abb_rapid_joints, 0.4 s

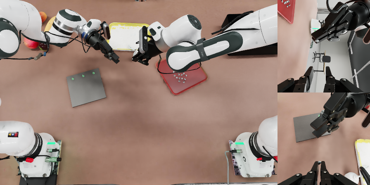R joints -9 34 60 -123 -1 172 -52, 403 44 196, 2 65 -76, 100 2 4, 8. L joints 0 43 -20 -101 -56 83 50, 395 137 208, -70 -71 -5, -2 -5 100, 29. Camera -93 15 1045, 35 1 -94, 0 -100 -1
T_ROB_R: MoveAbsJ [-8.6,34.3,60.2,-123.5,-0.8,171.6,-51.9], vmax, fine, tool0;
T_ROB_R: g_MoveTo 8.4;
T_ROB_L: MoveAbsJ [0.1,42.5,-19.7,-100.8,-55.5,82.9,50.0], vmax, fine, tool0;
T_ROB_L: g_MoveTo 29.1;

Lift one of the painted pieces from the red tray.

T_ROB_R: MoveAbsJ [-10.2,39.0,63.4,-122.2,0.1,172.8,-53.4], vmax, fine, tool0;
T_ROB_R: g_MoveTo 0.4;
T_ROB_L: MoveAbsJ [-0.5,47.1,-21.3,-97.2,-57.2,83.0,50.3], vmax, fine, tool0;
T_ROB_L: g_MoveTo 29.2;
